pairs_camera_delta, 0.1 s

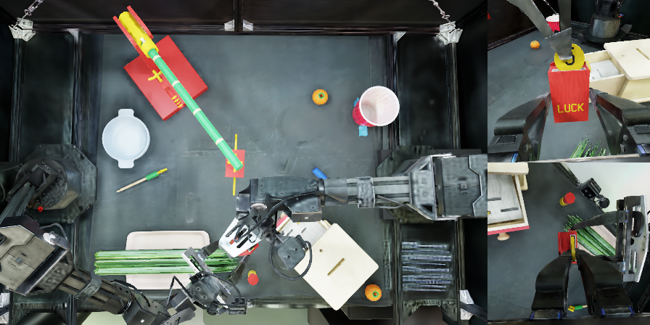R 8 169 794, -6 54 84, -70 57 -42, 3. L -14 195 844, 73 -59 33, 64 77 -3, 49. Camera 1005, 2 -6 -100

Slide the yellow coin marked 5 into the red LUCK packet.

R: position x=-1 y=-3 z=-6 rotation rx=+0.0 ry=-0.3 rz=+0.6 grip=-3 | L: position x=-3 y=+3 z=+4 rotation rx=-0.9 ry=-0.7 rz=-0.1 grip=-44
